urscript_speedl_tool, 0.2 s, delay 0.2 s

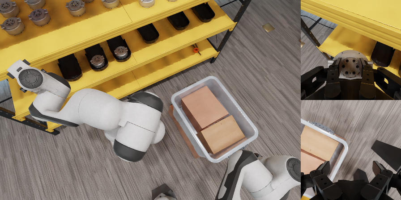R 438 887 -1, 0 100 1, -56 1 -83, 85. L -577 773 405, -53 76 37, 59 1 81, 34. Camera 1167, 0 93 37, 100 0 0

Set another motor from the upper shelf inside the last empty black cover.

speedl(in_tool([0.000, 0.000, 0.000, 0.00, 0.00, 0.00]), a=5) # right
rq_move(1) # right
speedl(in_tool([-0.080, 0.031, 0.090, 0.06, -0.06, -0.09]), a=5) # left
rq_move(255) # left
